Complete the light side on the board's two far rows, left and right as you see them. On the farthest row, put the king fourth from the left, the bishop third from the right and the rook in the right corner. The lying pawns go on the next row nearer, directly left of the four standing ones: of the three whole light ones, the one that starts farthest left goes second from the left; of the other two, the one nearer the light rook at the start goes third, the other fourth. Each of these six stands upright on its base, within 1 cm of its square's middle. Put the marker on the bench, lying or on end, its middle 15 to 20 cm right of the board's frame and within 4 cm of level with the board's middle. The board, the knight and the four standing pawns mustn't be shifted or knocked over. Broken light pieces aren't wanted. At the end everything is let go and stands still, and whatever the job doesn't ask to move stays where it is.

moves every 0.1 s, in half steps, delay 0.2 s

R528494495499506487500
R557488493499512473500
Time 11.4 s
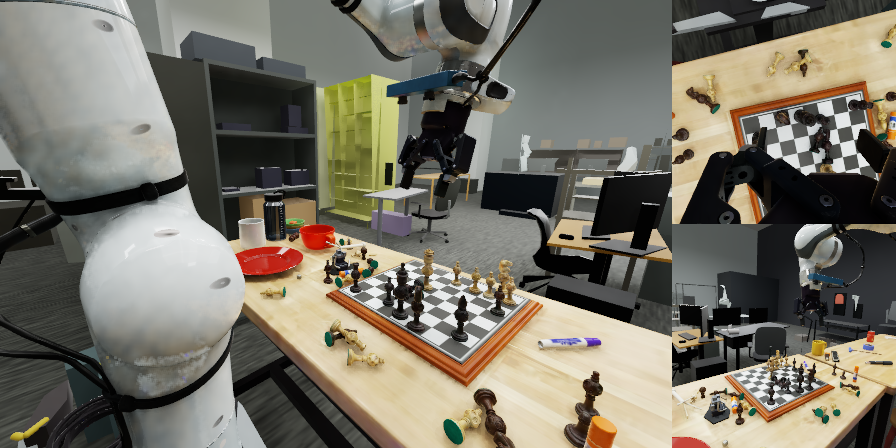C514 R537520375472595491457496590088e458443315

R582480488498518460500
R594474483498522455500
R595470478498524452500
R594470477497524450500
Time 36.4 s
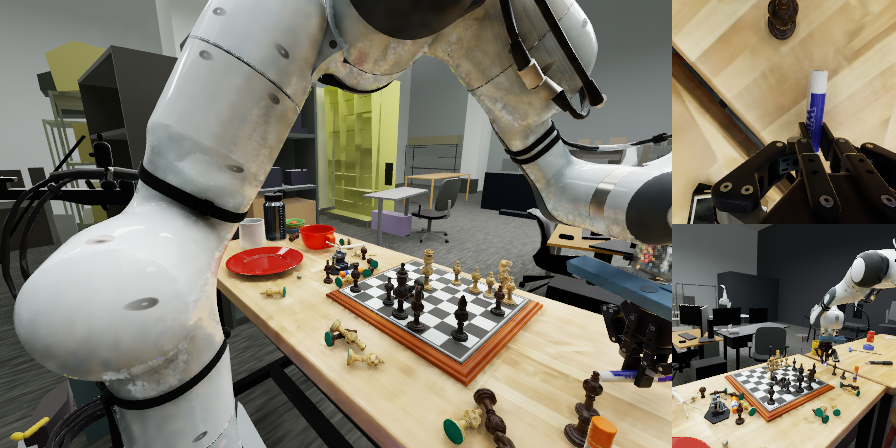C514 R615586338497600499497501600017e511467328

R532490511503500492490
R534486512503500492490
R534484515503500492490
R534482515503502492490
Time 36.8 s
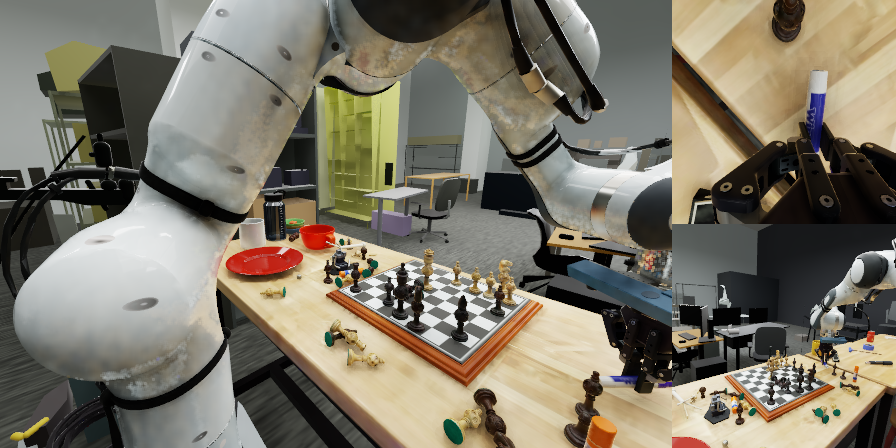C514 R615587337496600499497501600016e511467328

R534482515503502492490
R529486514503502492490
R521492510503502494490
R511498509
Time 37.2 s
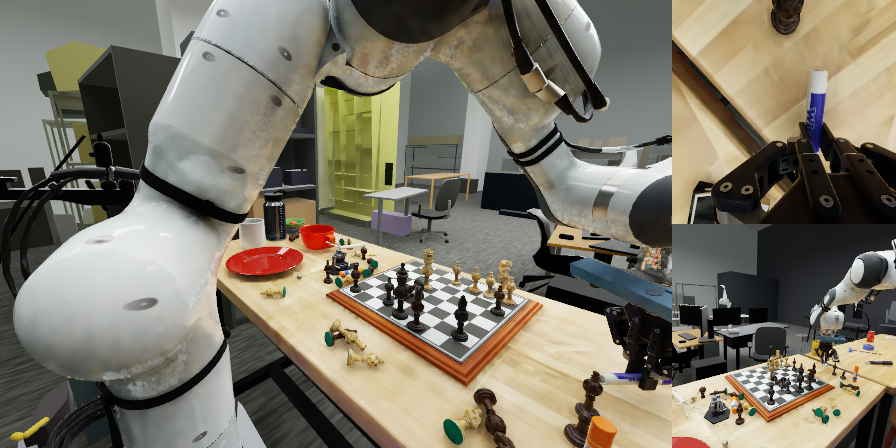C514 R617586337498600499497501600016e511467328

R504502504
R500502503
hold
hold
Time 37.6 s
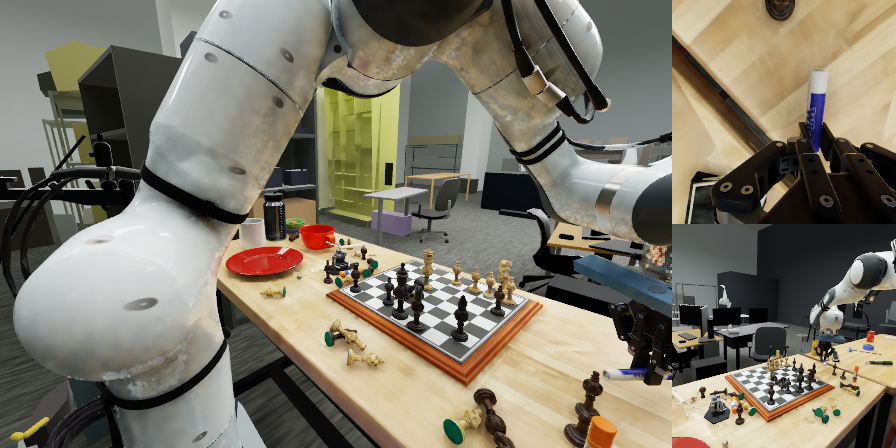C514 R619585338500600500498500600016e512468328

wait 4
R497508500
R497516500
R497522500
R497526500
R497528500
R497526500
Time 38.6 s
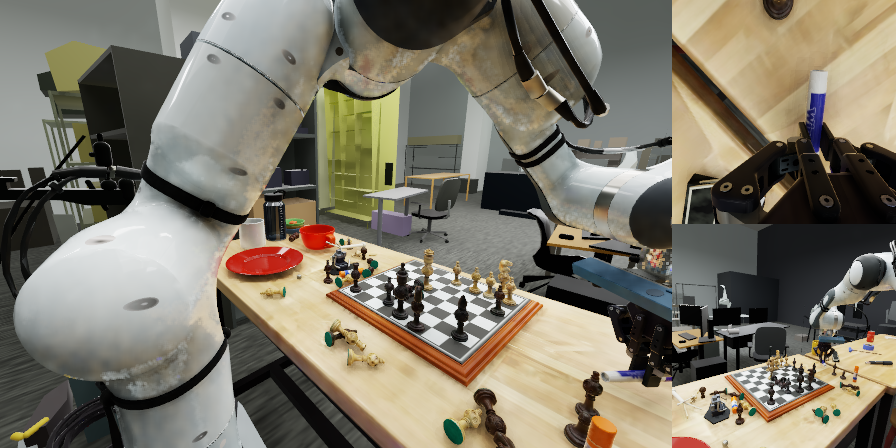C514 R619587339500600500498500600016e512468328

R497520500
R496516501
R496514501
R496510501
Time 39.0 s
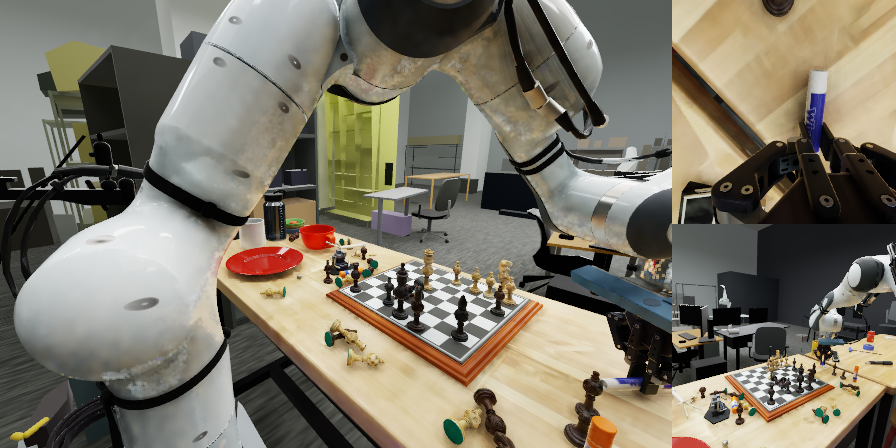C514 R619590339500600500498500600016e514470329

R494508500
R494506500
R494504500
R494504500
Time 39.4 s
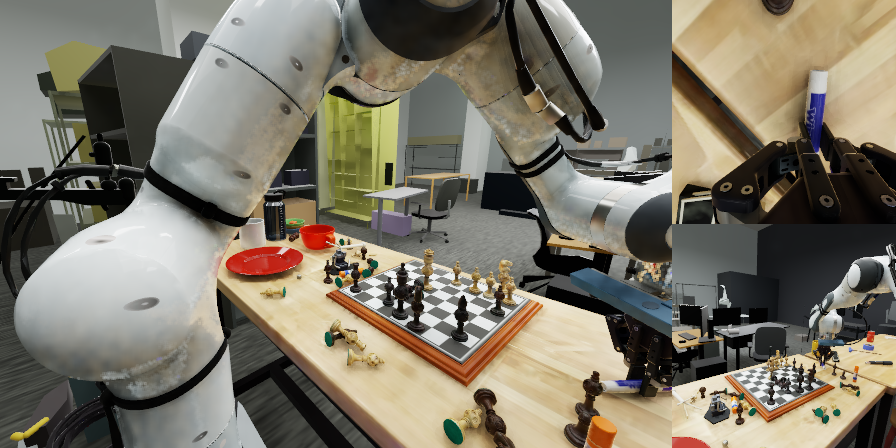C514 R619591339500600500498500600016e514470329

R494504500
R494504500
R494504500
R497502500
hold
R497500500500498500524
R497500500500498500524
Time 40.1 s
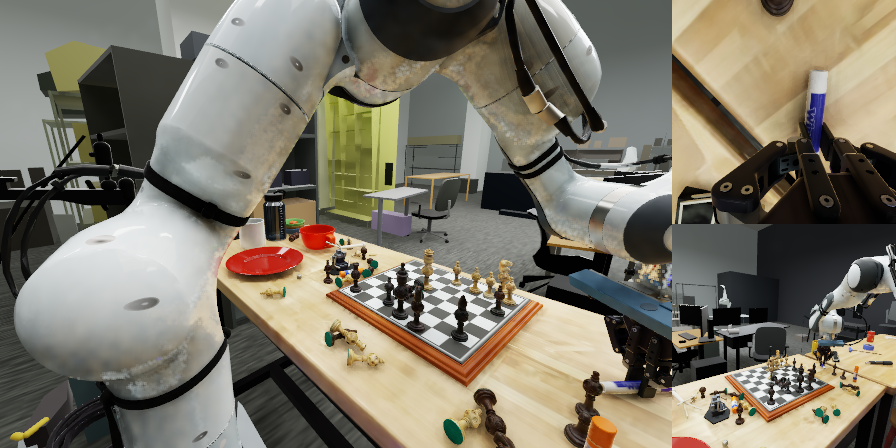C514 R619591339500600500498500600016e514470329

R497500500500498500524
R497500500500500500515
R499498499500500500505
hold
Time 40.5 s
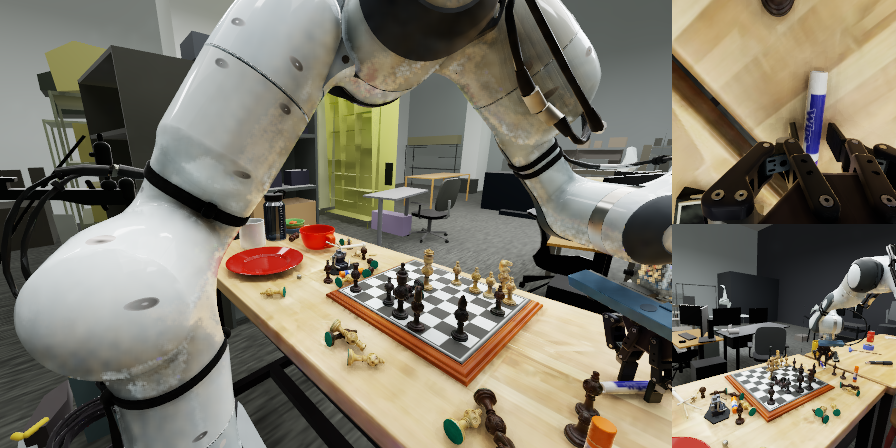C514 R619592339500600500497500600035e514470329

hold
hold
hold
hold
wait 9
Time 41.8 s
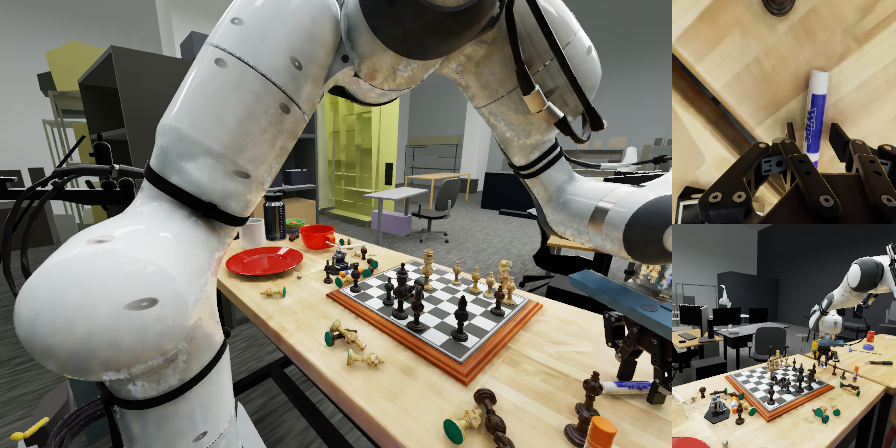C514 R619591339500600500497500600041e514470329

hold
R499488499
R499474499
R496450498
R493430498
R462402492494496511500
R434380486490494521500
R411396479487492527500
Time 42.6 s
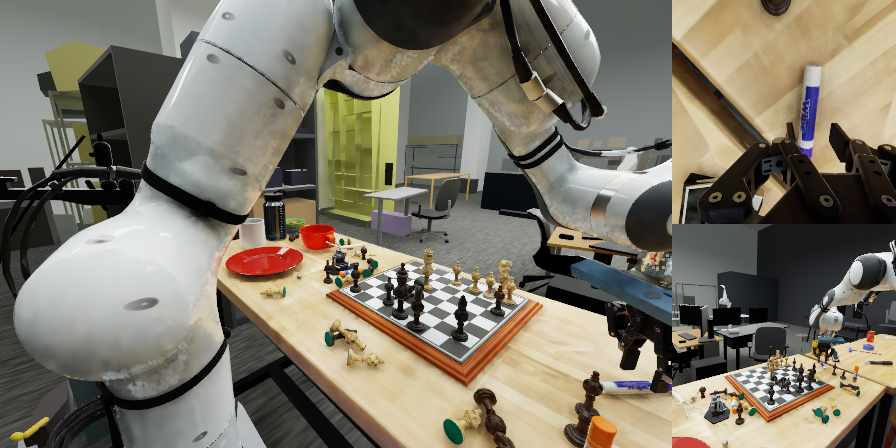C514 R620587339502600501497499600041e512468328

R403418476484492526500
R399446475484492526500
R417472477484494521500
R417486477484494521500
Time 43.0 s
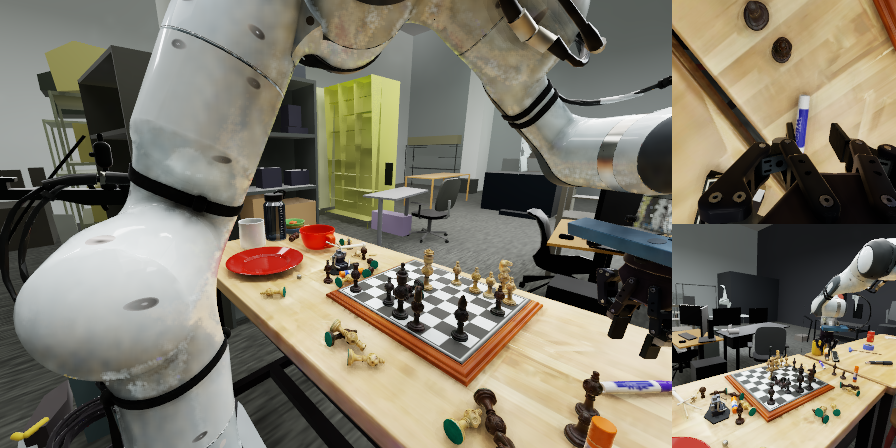C514 R608570338490599498493501600041e504461326

R413490475484494524500
R403490473482492528500
R420490477484494521500
R420490477485492522500
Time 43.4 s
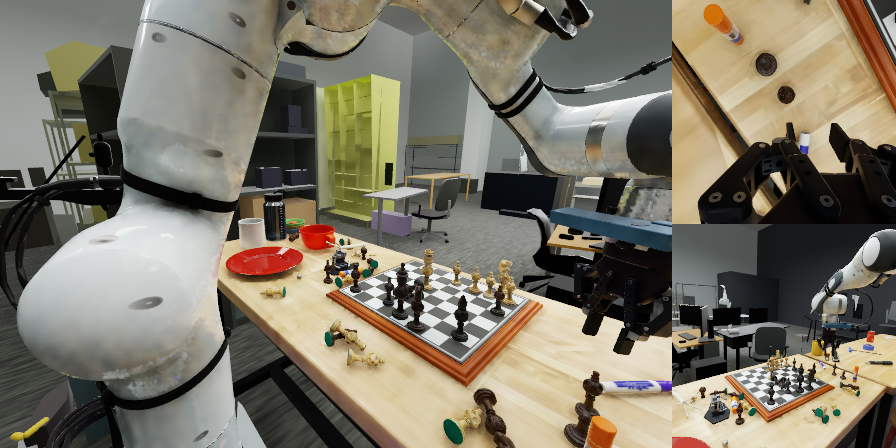C514 R595568336479597493489504599041e499457325

R413492475484492524500
R405492472484490526500
R424492475485492522500
R423494477487492521500
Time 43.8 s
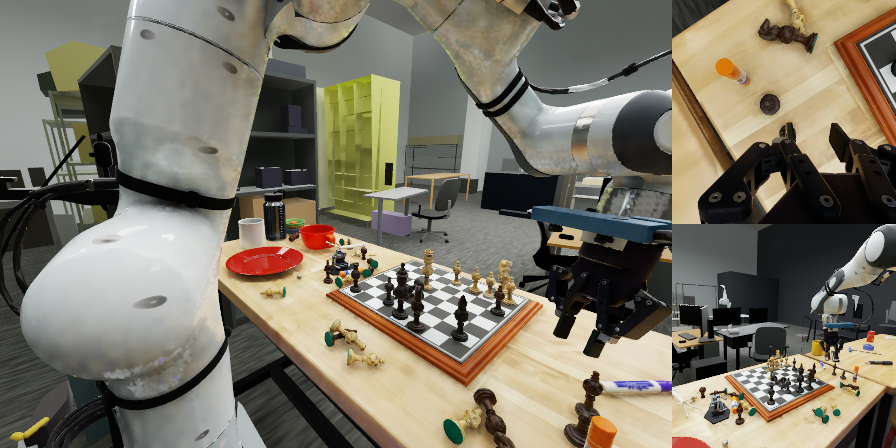C514 R583567334467594488484507598041e497455325

R419494475485492522500
R407496472485492525500
R426496477487492518500
R428504477488492517500
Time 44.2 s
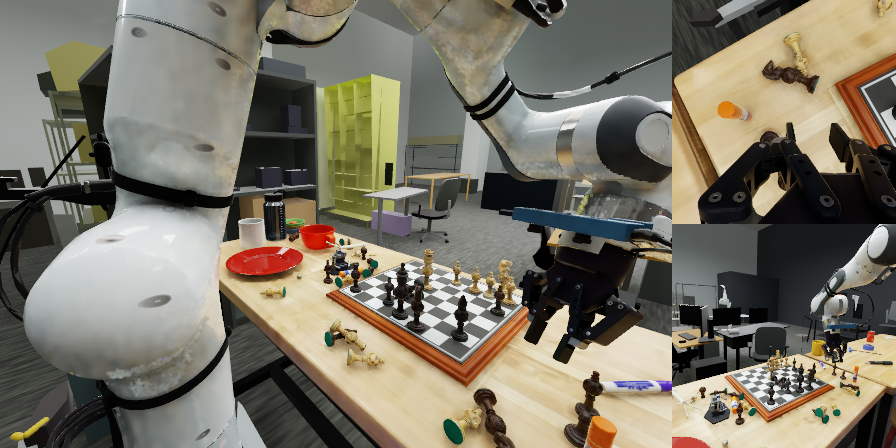C514 R572568332459589484480509598041e494454325

R433510478490492515500
R434512477490494515500
R443512480488494514500
R462504483490496510500
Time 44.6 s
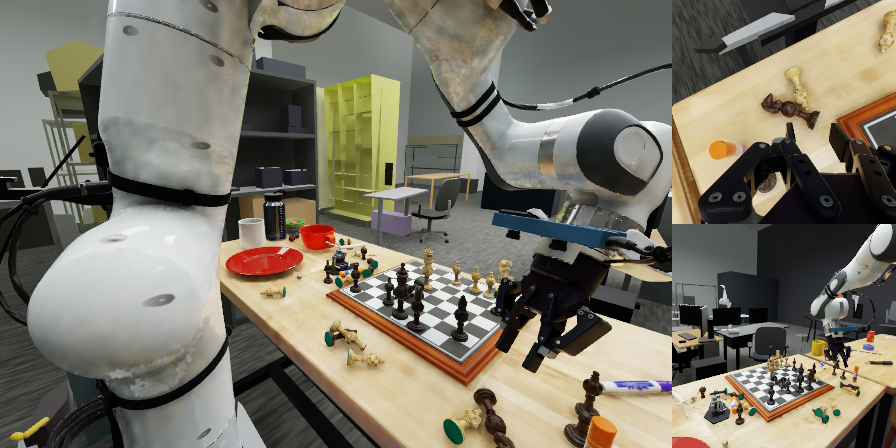C514 R559570330450584479476510597041e492453325

R475504485491496505500
R485506487493496504500
R489508486491496503500
R492510486493496501500
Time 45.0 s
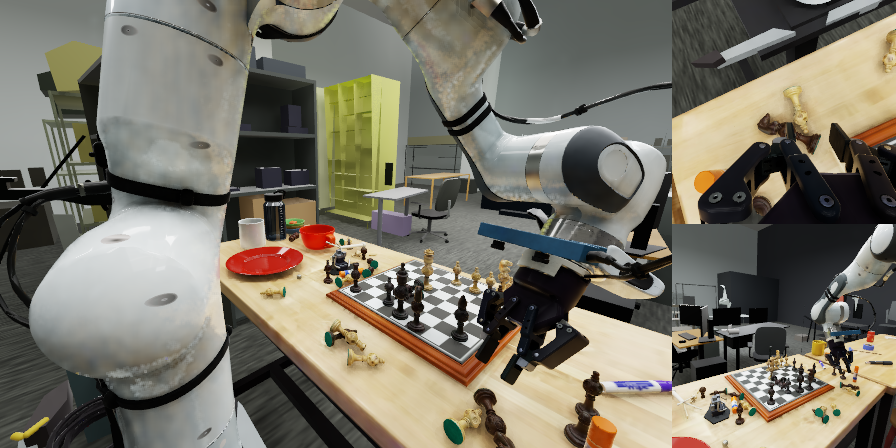C514 R553573329446581477474510596041e492453325

R496510487493496501500
R499512487493496498500
R502514487493496498500
R503516489493496498500
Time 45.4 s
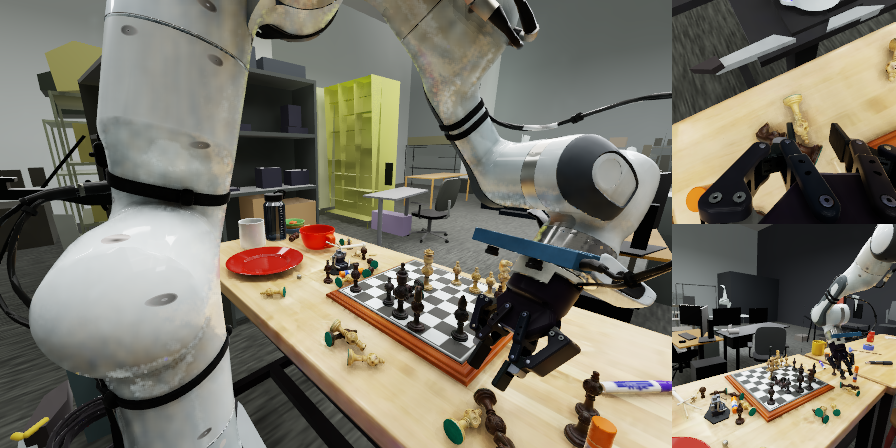C514 R550575328443579477474509596041e491453325

R507512490493496498500
R512508492494496497500
R516506493494496497500
R517504492493498496500
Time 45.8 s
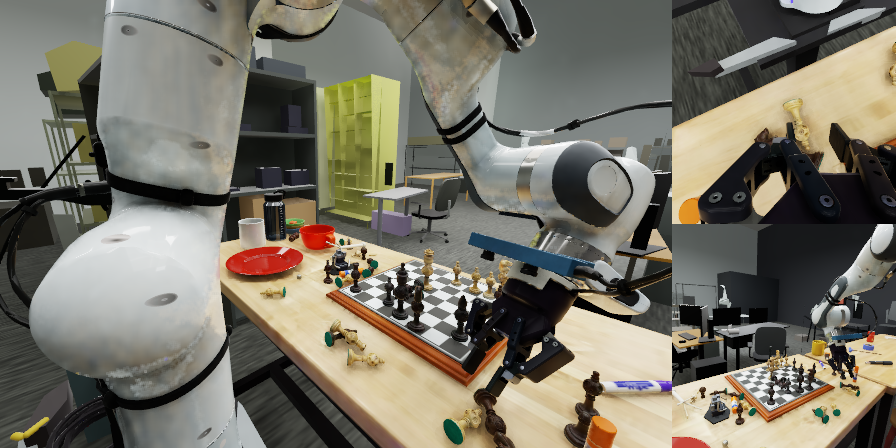C514 R548576327442578476473509596041e491453325

R517504492493498496500
R517504492493498496500
R514504495494498497500
R513502496
R509502497
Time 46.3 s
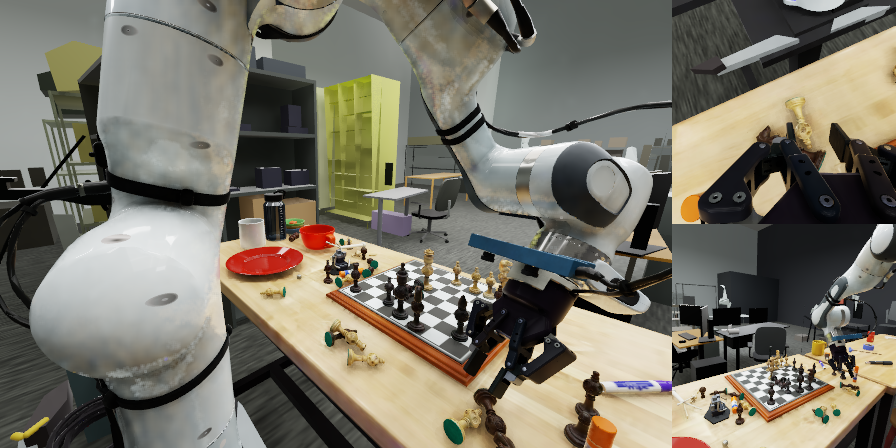C514 R548577327443579475472510596041e491453325

R509502497
R507502499
R506500500
R504500502
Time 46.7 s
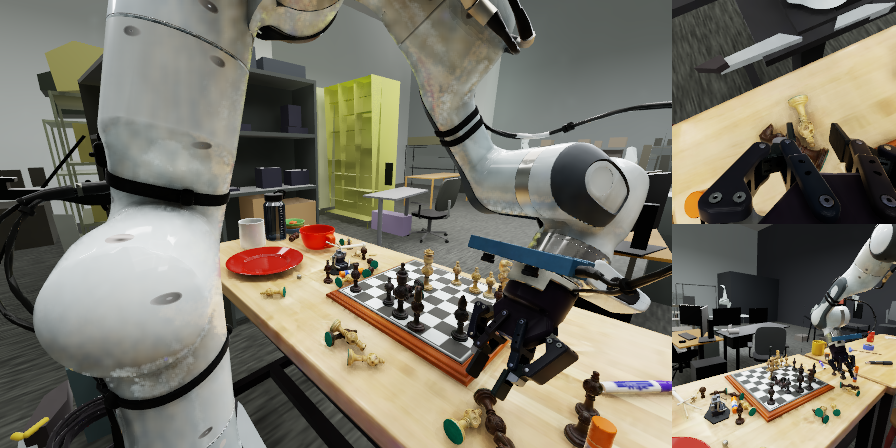C514 R549577326444579473472512595041e492453326

hold
hold
hold
R497496500
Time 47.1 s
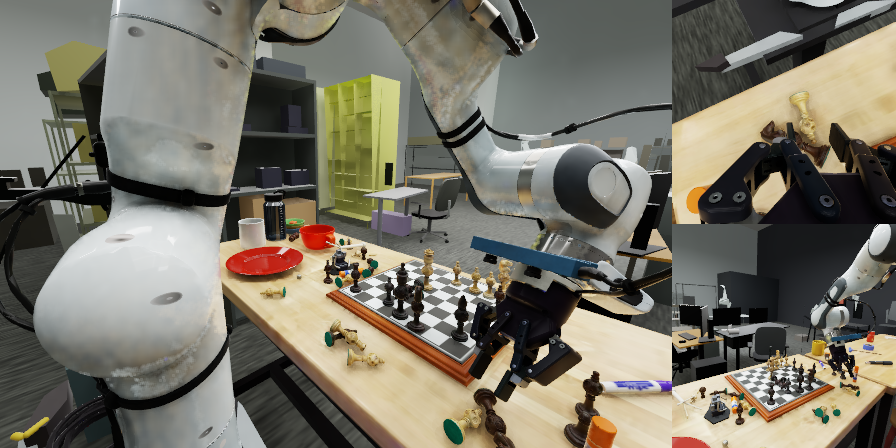C514 R550577326445579473472513595041e492453326

R497496500
R497496500
R496496501
R496498501
R487516498500502500500
R480532494500504500500
R478536494
R478544494
R480546494503504497500
R482544495504504496500
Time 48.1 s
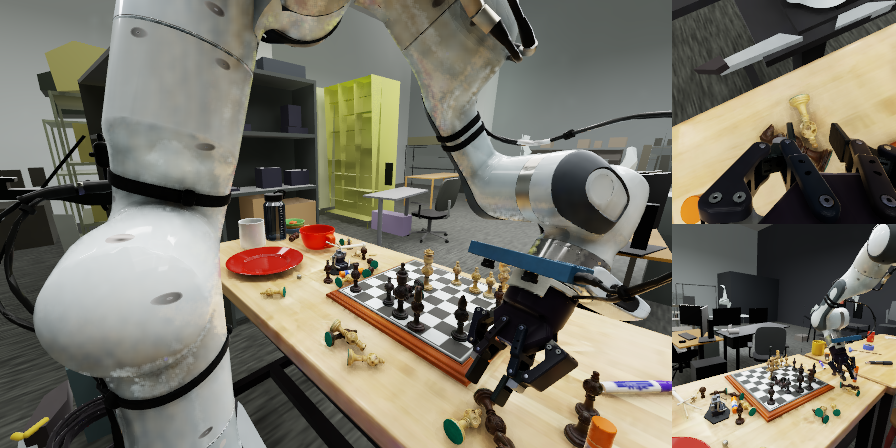C514 R548579326443578473473513595041e493454326

R486534497504504496500
R487528498504504496500
R489526500504504496500
R487528501504504496500
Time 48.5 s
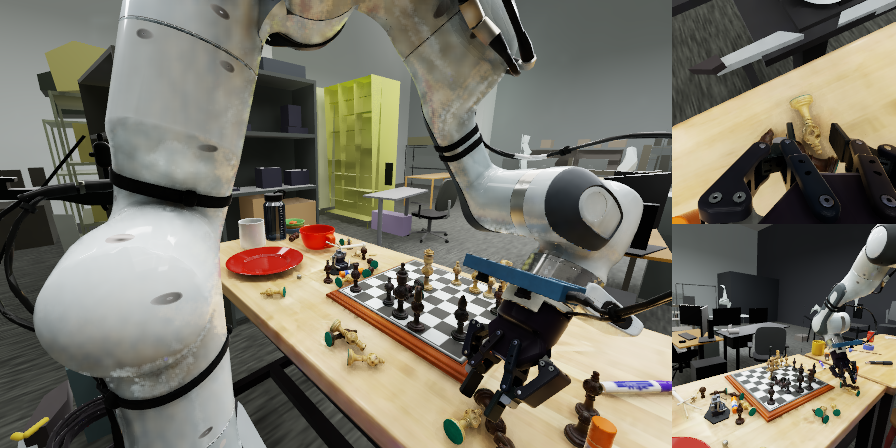C514 R547584325443578473473513595041e494454327

R487528501504504496500
R486528500504504496500
R486528500504504496500
R490524501504504496500
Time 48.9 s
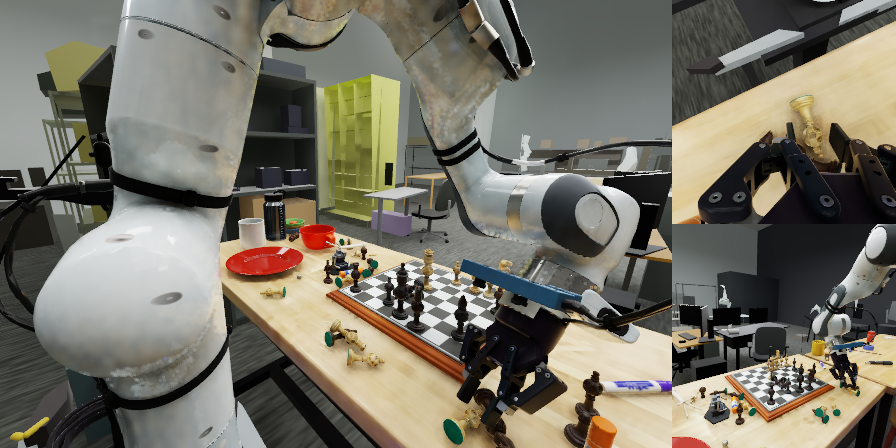C514 R546586324443578473473513595041e495455327

R491518503504504496500
R494514503504504496500
R494512503504504496500
R494512503504504496500
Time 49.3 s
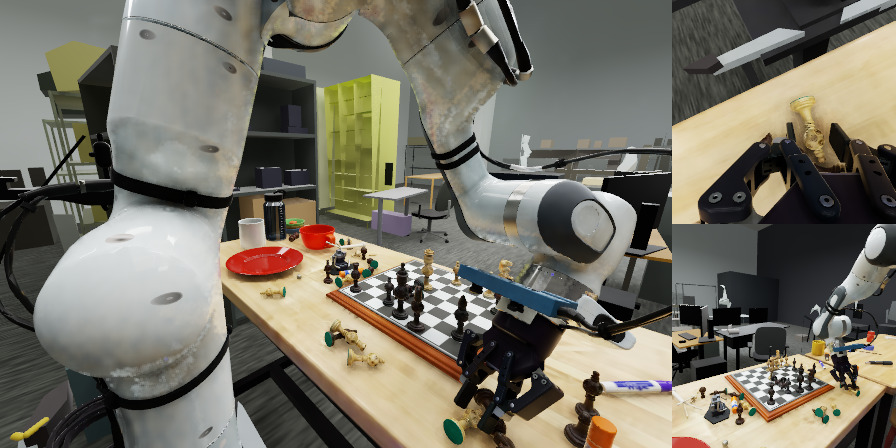C514 R545587324443578473473514595041e495455327

R494512503504504496500
R493510504503504497500
R494506506
R496500504
